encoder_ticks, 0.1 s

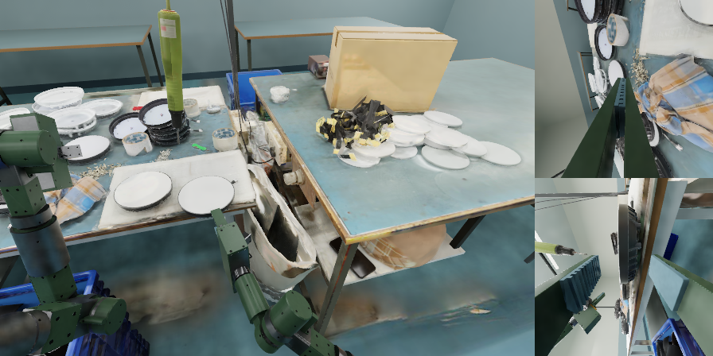R joints 119 -99 -146 -95 -39 45 141, 553 124 31, 89 45 0, 0 0 -100, 55. L joints -124 -93 95 -128 22 109 82, 657 496 156, 77 27 -57, -54 -19 -82, 0. Torso joints 569. Base. Head 0 40. Camera 135 1 522, 77 0 -64, 1 -100 0
3398,923,387,972,1607,2555,3647,55,633,989,3124,588,2293,3289,2985,0,569,0,0,2048,2048,2504

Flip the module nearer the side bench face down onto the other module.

3400,921,387,980,1606,2554,3651,56,633,989,3124,588,2293,3289,2985,0,569,0,0,2048,2048,2504
